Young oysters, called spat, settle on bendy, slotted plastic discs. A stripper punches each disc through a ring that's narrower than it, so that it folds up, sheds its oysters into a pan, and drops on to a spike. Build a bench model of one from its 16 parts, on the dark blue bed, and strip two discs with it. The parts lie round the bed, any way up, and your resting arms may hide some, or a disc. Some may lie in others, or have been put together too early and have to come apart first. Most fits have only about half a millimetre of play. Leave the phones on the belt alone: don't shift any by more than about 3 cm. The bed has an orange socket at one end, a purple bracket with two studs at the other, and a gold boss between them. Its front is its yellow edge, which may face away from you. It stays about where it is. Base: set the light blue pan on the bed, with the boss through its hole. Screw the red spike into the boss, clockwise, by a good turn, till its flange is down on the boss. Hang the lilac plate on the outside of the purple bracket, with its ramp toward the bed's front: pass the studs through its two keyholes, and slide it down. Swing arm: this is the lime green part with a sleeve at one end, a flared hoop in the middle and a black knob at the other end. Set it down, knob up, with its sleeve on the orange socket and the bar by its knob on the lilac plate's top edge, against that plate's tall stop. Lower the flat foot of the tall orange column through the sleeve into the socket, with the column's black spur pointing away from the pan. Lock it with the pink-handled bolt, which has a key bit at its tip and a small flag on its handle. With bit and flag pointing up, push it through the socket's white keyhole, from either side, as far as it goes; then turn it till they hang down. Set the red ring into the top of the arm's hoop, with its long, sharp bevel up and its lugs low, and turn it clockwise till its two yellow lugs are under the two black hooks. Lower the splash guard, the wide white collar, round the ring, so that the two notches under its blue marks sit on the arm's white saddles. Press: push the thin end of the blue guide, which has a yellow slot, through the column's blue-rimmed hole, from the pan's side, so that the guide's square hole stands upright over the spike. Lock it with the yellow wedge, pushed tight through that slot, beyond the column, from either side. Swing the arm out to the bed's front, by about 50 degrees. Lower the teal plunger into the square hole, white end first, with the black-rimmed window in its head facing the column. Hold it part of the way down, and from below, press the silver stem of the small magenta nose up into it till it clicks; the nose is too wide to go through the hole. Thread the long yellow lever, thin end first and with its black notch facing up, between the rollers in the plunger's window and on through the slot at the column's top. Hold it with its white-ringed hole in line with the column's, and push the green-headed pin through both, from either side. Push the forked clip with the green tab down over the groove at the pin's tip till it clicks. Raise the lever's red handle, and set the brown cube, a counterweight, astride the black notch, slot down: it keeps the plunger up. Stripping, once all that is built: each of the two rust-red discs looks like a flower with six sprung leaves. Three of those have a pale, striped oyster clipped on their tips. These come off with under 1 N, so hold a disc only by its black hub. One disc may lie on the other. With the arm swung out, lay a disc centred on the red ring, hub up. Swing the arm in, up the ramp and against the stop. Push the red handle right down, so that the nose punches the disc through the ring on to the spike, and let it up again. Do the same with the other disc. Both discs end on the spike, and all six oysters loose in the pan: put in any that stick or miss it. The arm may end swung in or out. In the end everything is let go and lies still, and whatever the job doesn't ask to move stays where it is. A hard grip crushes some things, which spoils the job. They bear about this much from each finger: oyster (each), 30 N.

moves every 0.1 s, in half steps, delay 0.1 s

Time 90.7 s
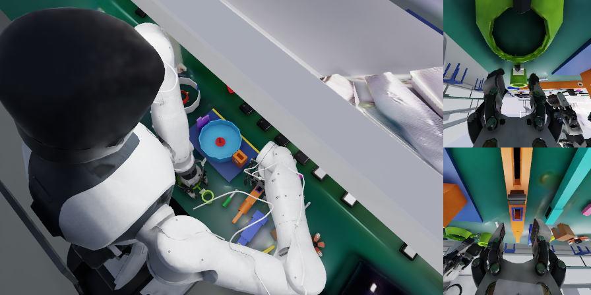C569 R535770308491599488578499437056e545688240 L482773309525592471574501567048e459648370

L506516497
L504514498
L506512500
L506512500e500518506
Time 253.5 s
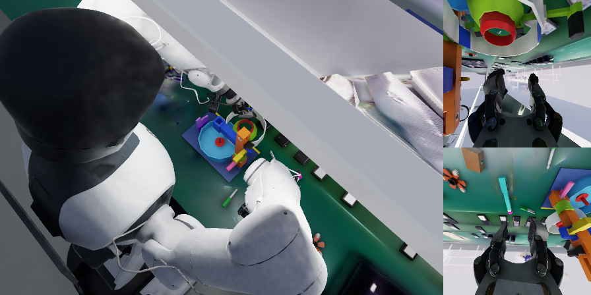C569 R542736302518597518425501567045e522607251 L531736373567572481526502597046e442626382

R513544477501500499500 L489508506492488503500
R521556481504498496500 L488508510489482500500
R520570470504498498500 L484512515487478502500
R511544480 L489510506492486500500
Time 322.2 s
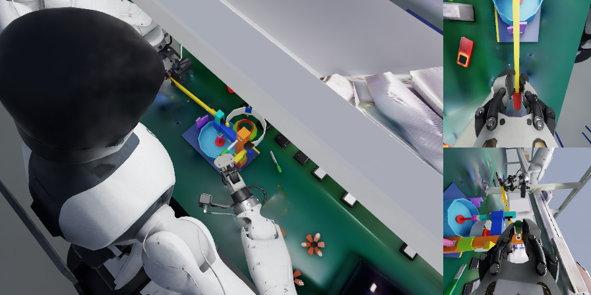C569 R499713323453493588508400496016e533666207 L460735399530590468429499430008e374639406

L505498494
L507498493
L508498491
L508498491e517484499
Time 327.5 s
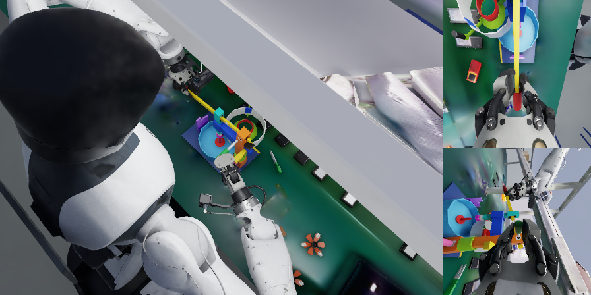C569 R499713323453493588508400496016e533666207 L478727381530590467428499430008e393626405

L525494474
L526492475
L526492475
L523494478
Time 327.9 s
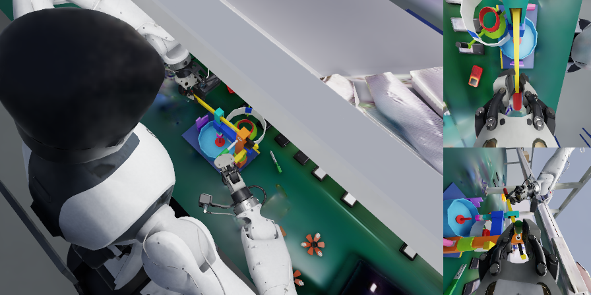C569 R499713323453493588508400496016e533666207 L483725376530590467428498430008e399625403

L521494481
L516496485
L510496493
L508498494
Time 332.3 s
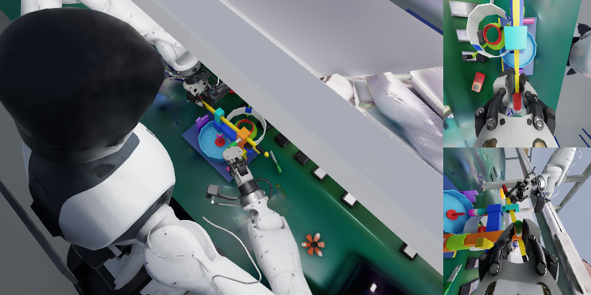C569 R506713330455491589509401495016e539665215 L489724370530590468428499431008e405623402

hold
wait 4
R504500504
R509500508501500499490
R510502510
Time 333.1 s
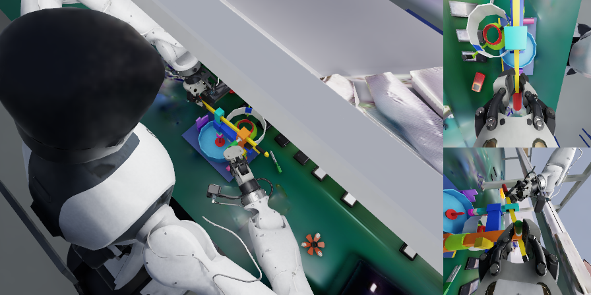C569 R507713331455491589509401495016e540665216 L489724370530590468428499431008e405623402

R510500510
R509500508e500508500
R507500507e497510497
R509500505
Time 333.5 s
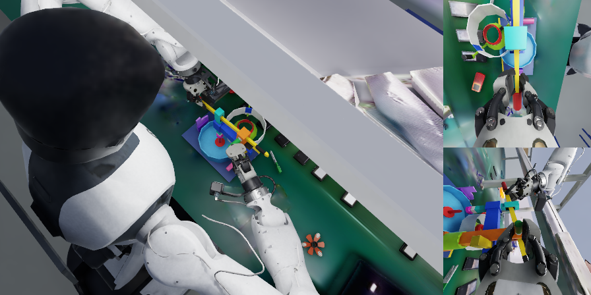C569 R509714332455491589509401494016e541665218 L489724370530590468428499431008e405623402

R507500507
R506500505
R506500503
R504500501
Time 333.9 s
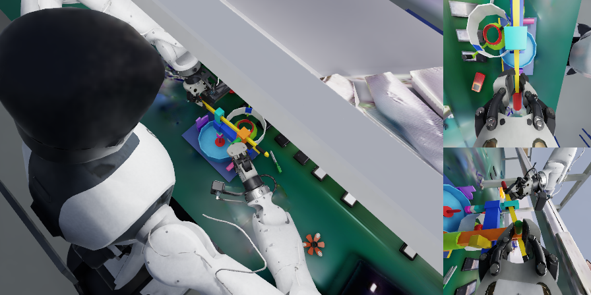C569 R509714333455491589509401494016e541666218 L489724370530590468428499431008e406623401

R504500501
R506500503
R506500503
R504500501
R504500501
R504500501
R504500501
R504500501
R504500501
R504500501
R504500501 L497482503509500508493
R504500501 L496464504518500516493
R504500501 L499452507523502519493
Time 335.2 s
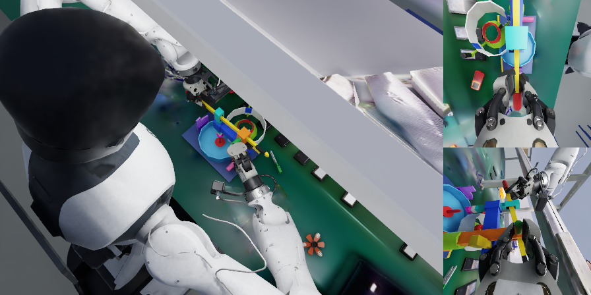C569 R509714333455491589509401494016e541666218 L488720370524593472429498430008e408619398

R504500501 L500452506523502519493
R504500501 L503452503523502519493
R504500501 L504452501523502519493
R503500503e494512489 L506452500523502519493
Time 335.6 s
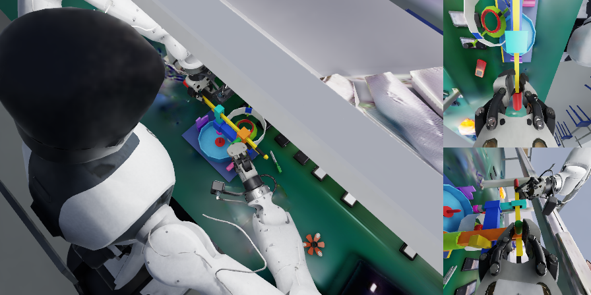C569 R509714333455491589509401494016e541666218 L488711370510599487429498430008e414610389

R501500501e493512488 L507452498523502519493
R501500499500500500514 L506470500513504512493
R503500500500500500512 L504490501506504503493
R503500500500500500510
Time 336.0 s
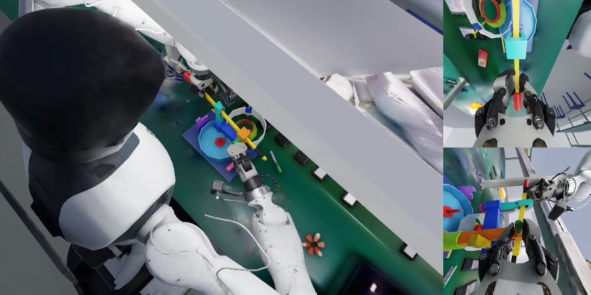C569 R510714333456491589508401494025e540667217 L489705370501600497428498431008e419606382

R493500499
R493500499
R494500497
hold
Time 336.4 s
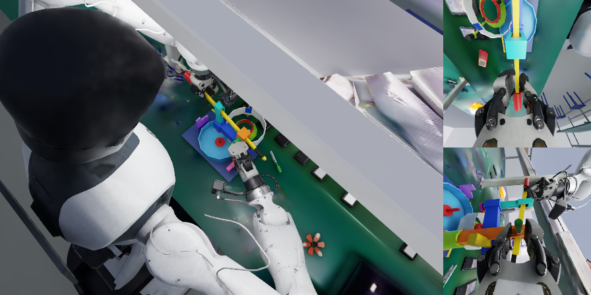C569 R509714333455491589509401494026e540667216 L489705370501600497428499431008e419606381

R512502473
R528504447
R514510447488494492506
R484512458478482485506
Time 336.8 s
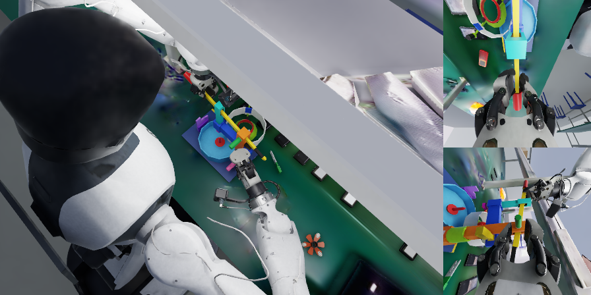C569 R511716325452496587507400499028e535668209 L489705370501600497428499431008e419606381

R485510464481478482505
R497518465482478481500
R516532474482478478500
R531536485481478477500
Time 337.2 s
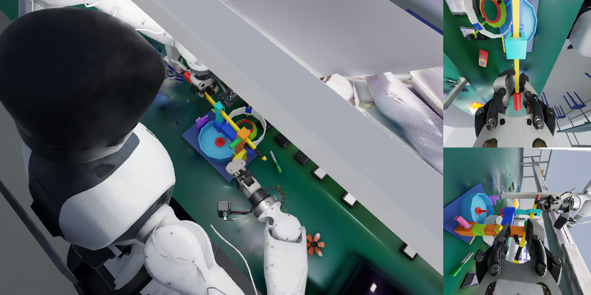C569 R508721317438516577492401514032e530669204 L489705370501600497428499431008e419606381

R537540493479476475500
R540538499482476475500
R541538503484476474500
R541538503484476474500
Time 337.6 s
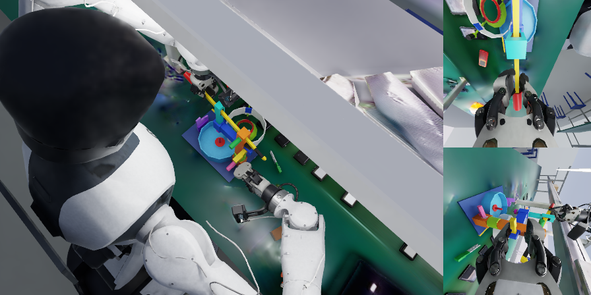C569 R516729316430537561472407524032e537665212 L489705370501600497428499431008e419606381

R541538506485476472500
R541538506485476472500
R541536509488474472500
R541536509488474472500
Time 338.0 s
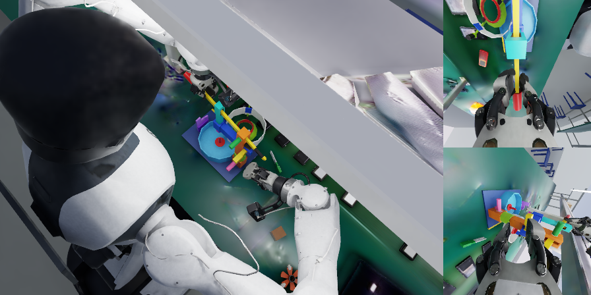C569 R524737317430556543450417526032e544660225 L489705370501600497428499431008e419606381

R540538510489476471500
R540538510492476471500
R539536511492476471500
R539536511492476471500
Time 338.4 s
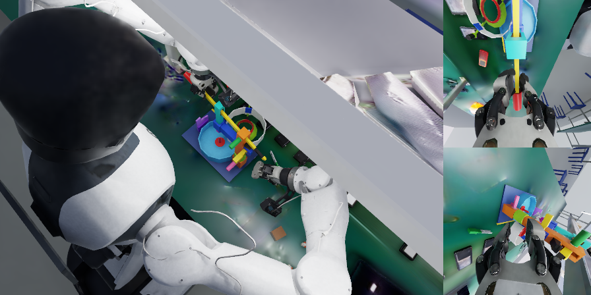C569 R532745318437573527429432520032e548657237 L489705370501600497428499431008e419606381

R539534514495474470500
R540536513496474472500
R539536514498476470500
R539536514499476469500
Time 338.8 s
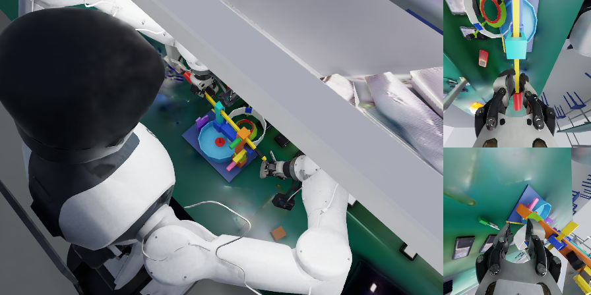C569 R540752321451586514414450507032e550655248 L489705370501600497428499431008e419606381

R536536514500476470500
R536538514502476472500
R534538513502476472500
R534538513502476472500
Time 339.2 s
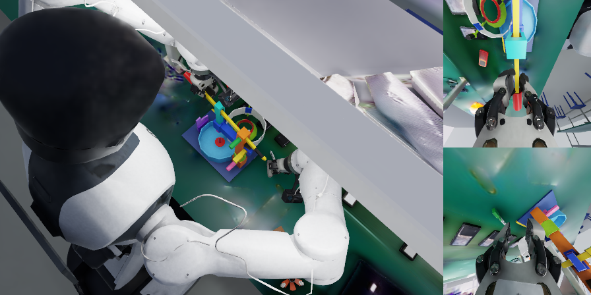C569 R548760324469595509405470490032e550654255 L489705370501600497428499431008e419606381

R520522508502486483500
R519520506502488486500e495478531
R523524508504486481500e491474538
R526520505502484480500
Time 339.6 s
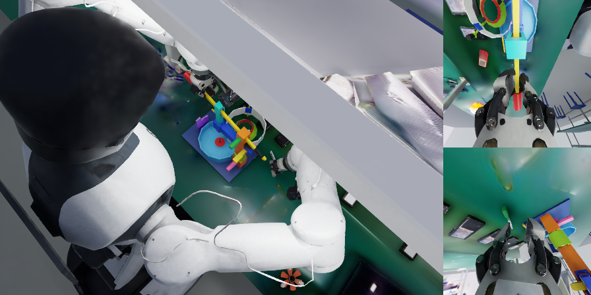C569 R552765326481598509404484478032e549652261 L489705370501600497428499431008e419606381

R514510502501492490500
R510510504501494493500e492480529
R513514504503492491500e488474536
R516510501502492489500
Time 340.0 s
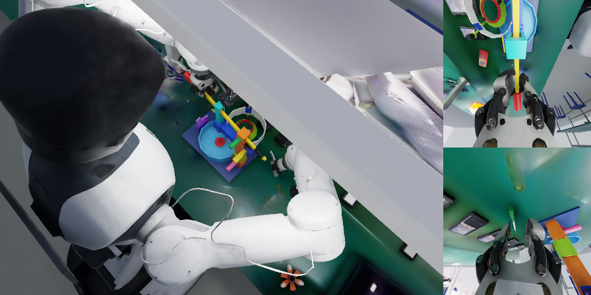C569 R555767328487599510405491471032e548649266 L489705370501600497428499431008e419606381

R516508501501494490500
R509506503501496493500e488482530
R510508504501496493500e486478539
R514506500500494492500
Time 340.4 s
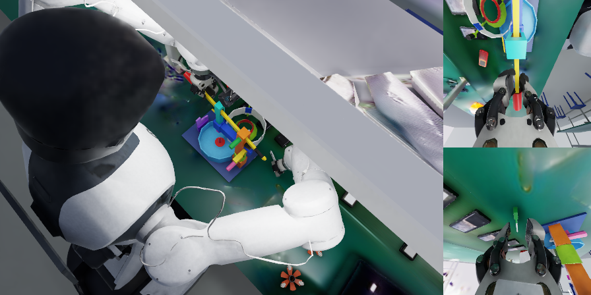C569 R557769329492599511405496468032e546647271 L489705370501600497428499431008e419606381

R513506501501494493500
R507504501e491490522
Re491490519
R506498497
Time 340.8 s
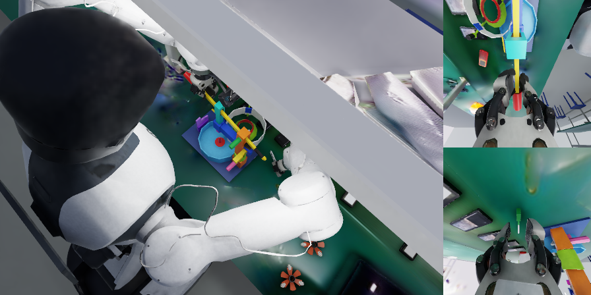C569 R558770329495599511406499465032e545645274 L489705370501600497428499431008e419606381

R504498498
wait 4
R497514500
R496528502
R494522500e488502536
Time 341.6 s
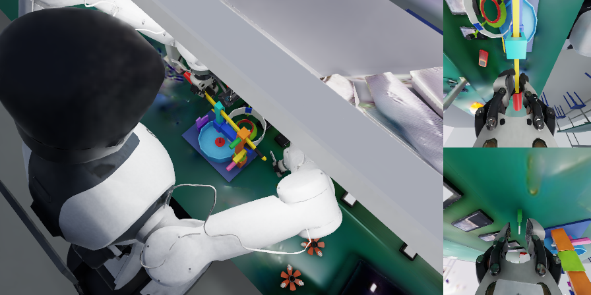C569 R558772329495599511406499465032e544645277 L489705370501600497428499431008e419606381

R496518502e482496543
R501518499
R501516499
R497516500e486504533
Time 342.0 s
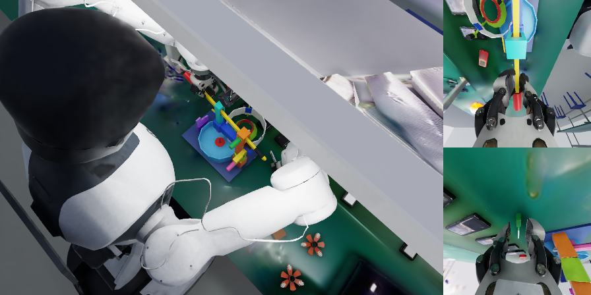C569 R557775329495599511406499465032e542646283 L489705370501600497428499431008e419606381

R499516501e480500542
R500516497
R503514497
R500514500e484506529
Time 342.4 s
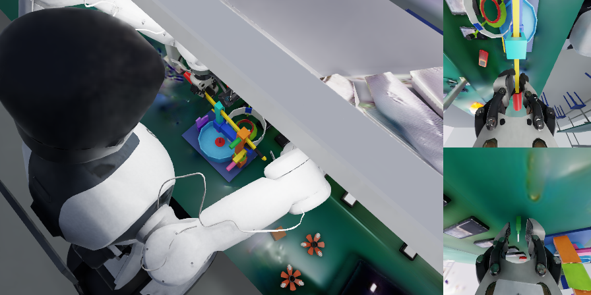C569 R557778329495599511406500465032e539646288 L489705370501600497428499431008e419606381

R499514501e480506536
R500512497
R500506497
hold
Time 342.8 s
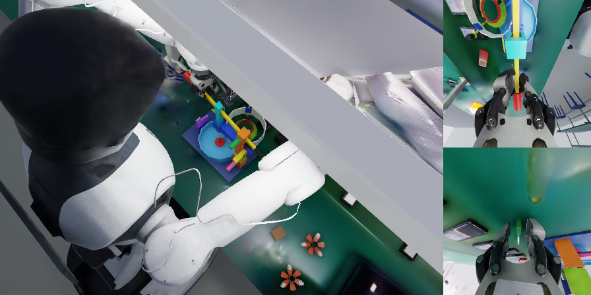C569 R557780329495599511406499465032e537647291 L489705370501600497428499431008e419606381

hold
hold
R500502500499500501467
R500502500499500501467
R500502500500500500479
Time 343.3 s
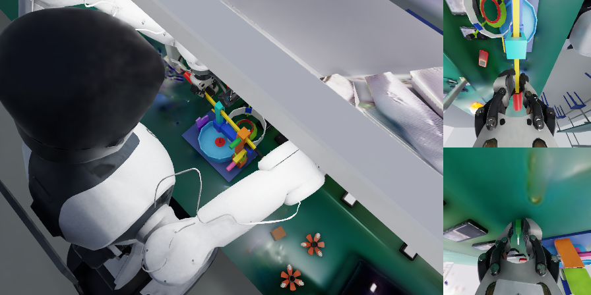C569 R557780330495599511406499465010e537647291 L489705370501600497428499431008e419606381

R499500499500500500491
R499500499500500500491
R499500499499500501491
R499490499
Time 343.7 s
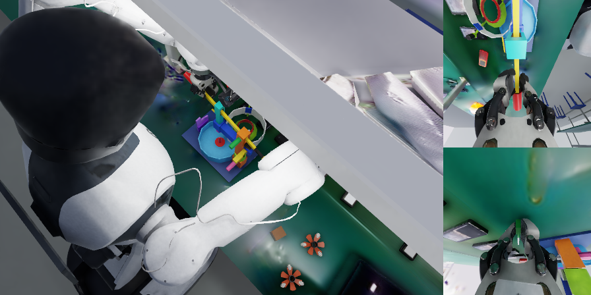C569 R557780329495599511406499465010e537647291 L489705370501600497428499431008e419606381

R500478500
R501456501
R503444503e476450508
R506462503e479464511
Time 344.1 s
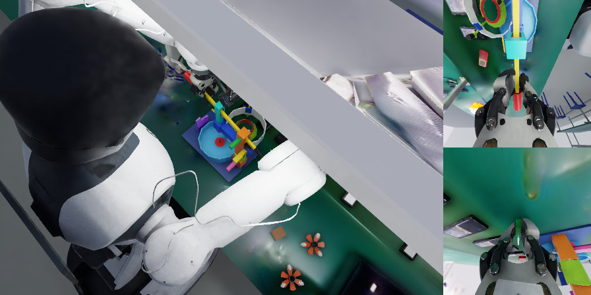C569 R556773329494599511406498466010e536643291 L489705370501600497428499431008e419606381

R506486500
hold
hold
hold
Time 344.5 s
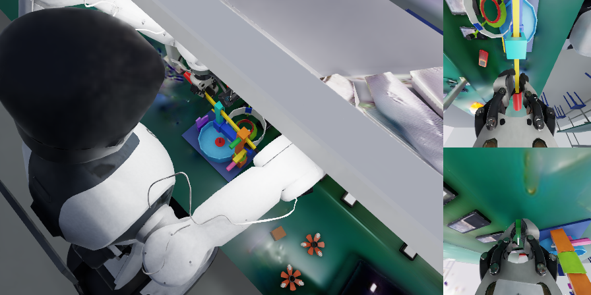C569 R557771329494599510406498465010e535640292 L489705370501600497428499431008e419606381

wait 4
R492492503502514507491
R485488505502528516491
R482486508502532521491
R483484512502532521491
R486484515502530521491
